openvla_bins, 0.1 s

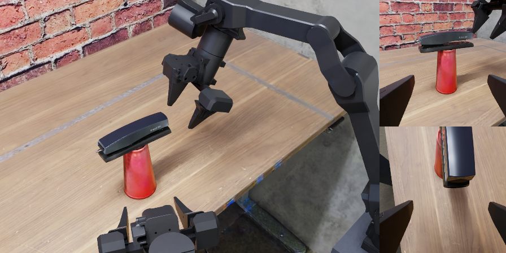R -16 -30 879, -41 82 40, -52 -57 64, 83. L -65 140 713, -26 -56 79, 97 -16 20, 82. Camera 724, 0 -76 -65

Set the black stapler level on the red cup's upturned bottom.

130 126 128 128 129 130 249 128 128 128 128 128 128 244
